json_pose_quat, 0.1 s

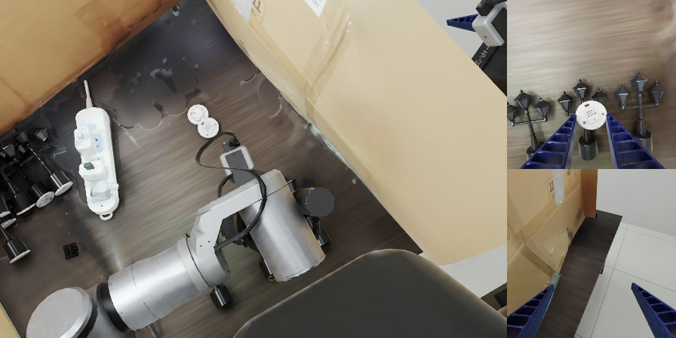R 349 -407 234, 76 33 -56, 41 -91 1, 103. L 285 -68 71, 25 -3 -97, -12 -99 0, 38. Camera 158 9 1013, 20 -12 -97, -49 -87 0
{"right": {"position": [0.349, -0.407, 0.234], "rotation": [0.092, -0.862, -0.189, -0.460], "gripper": 0.103}, "left": {"position": [0.285, -0.068, 0.071], "rotation": [0.006, 0.990, -0.058, 0.126], "gripper": 0.038}}

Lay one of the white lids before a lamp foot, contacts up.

{"left": {"position": [0.223, -0.065, 0.075], "rotation": [0.001, 0.999, -0.041, -0.022], "gripper": 0.036}}
